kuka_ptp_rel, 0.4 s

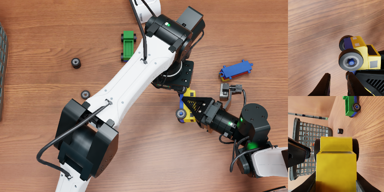R joints 12 91 8 64 -40 71, 281 -77 117, 58 79 -21, -2 -24 -97, 31. L joints -37 122 115 -80 11 -24, 311 -40 160, -8 -18 -98, -28 -94 20, 18. Camera 24 60 916, 33 -3 -94, -4 -100 2

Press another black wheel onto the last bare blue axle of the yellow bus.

R: PTP_REL {A1 1.22, A2 -0.94, A3 1.82, A4 -4.12, A5 2.37, A6 -0.52}
R: GRIP(0.0)
L: PTP_REL {A1 5.68, A2 -5.10, A3 -11.07, A4 4.28, A5 -2.02, A6 7.89}
L: GRIP(43.9)
